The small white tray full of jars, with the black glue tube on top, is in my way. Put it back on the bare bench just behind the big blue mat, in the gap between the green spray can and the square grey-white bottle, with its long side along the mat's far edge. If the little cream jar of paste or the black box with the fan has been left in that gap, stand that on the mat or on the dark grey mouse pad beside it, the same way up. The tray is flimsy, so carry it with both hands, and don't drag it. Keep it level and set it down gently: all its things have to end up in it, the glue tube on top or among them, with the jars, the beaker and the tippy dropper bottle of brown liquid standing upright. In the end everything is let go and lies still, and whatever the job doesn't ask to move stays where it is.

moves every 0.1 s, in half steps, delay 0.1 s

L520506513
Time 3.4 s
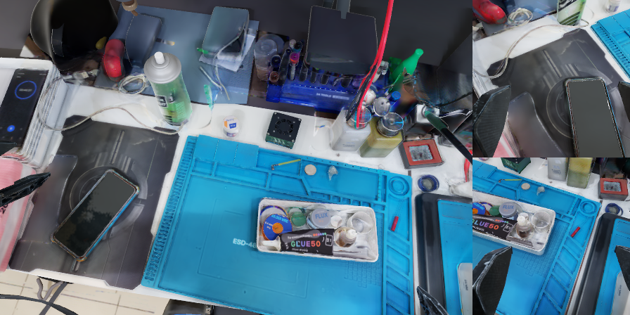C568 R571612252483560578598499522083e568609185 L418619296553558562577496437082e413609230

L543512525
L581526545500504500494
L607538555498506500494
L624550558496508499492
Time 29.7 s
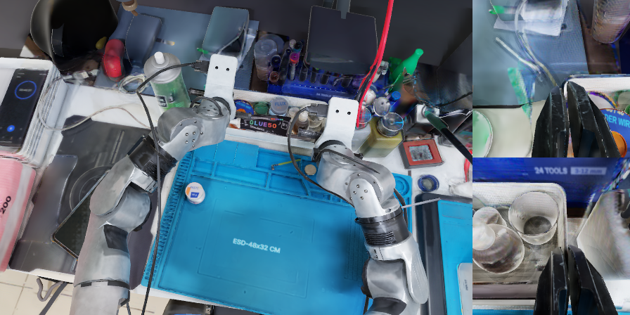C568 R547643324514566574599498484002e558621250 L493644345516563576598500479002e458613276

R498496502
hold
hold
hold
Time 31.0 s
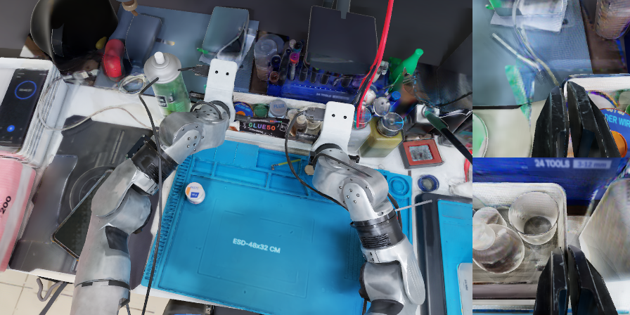C568 R547646325515565575599497483002e558622249 L493647345517562577598500478002e458615276

R502512498498500502512 L500512500500500500512
R501514494496500501509 L502510500498500500508
R506520489493502497500 L498506500
R506518489493502497500 L496506501
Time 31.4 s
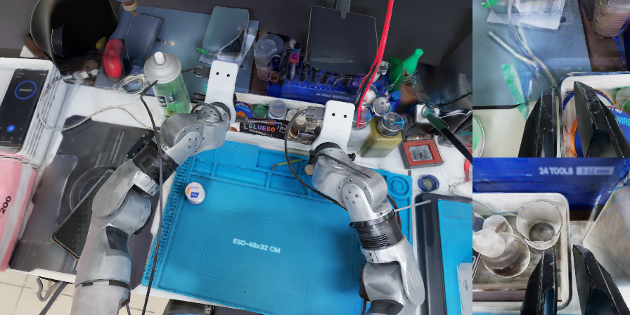C568 R546645326513563577599499483013e558623249 L494648345517562576597500478012e458615275

R507518491493500497500 L496504501
R503516491 L496504501
R503512493 L496504501
R503508495 L498502500
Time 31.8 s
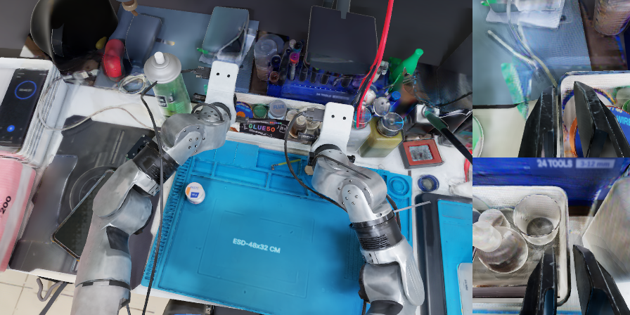C568 R546647325514564576599498483013e558623249 L494649345517562576597500478012e458615275

R502504498
hold
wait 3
R502480502 L498482502
R500460502 L496462503
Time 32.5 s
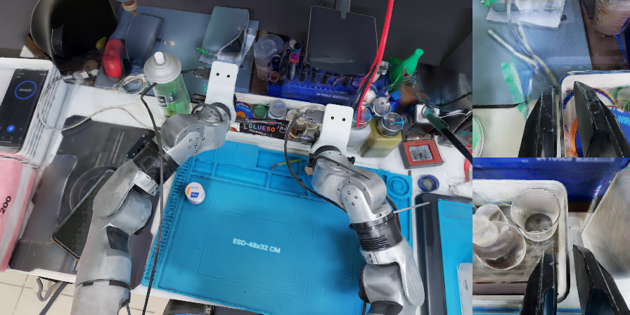C568 R547647324514565575599497483013e558623249 L494649345517562576598500478012e457615275

R496442487504500501500 L493444485502500498500
R489434471509500503500 L492438467506500497500
R482442452513498502500 L499446445511502496500
R480456441513498502500 L503458433511504496500
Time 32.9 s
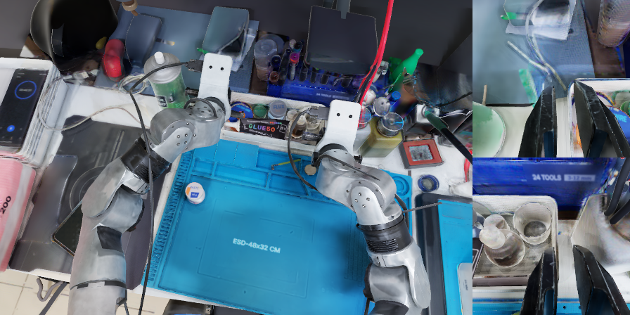C568 R547639321517563576598496482013e559622248 L491640343515560578598502480012e454613275

R485470458511498502500 L506470452509504494500
R489478482509498503500e499514492 L508474478505504493500e495516495
R496488499e494508501 L507486495e506512499
R498496500 L500494500
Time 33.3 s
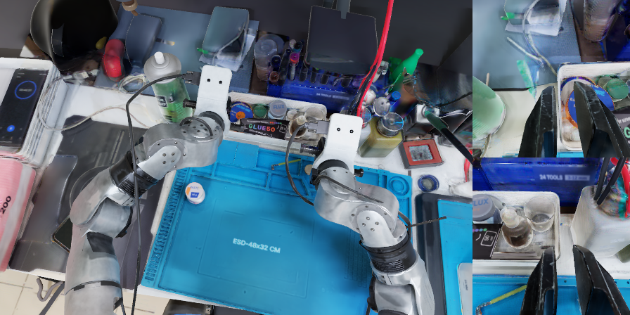C568 R545635315516559579598497483013e561624245 L492637336518557580598500478012e449617274

L498496500
hold
hold
hold
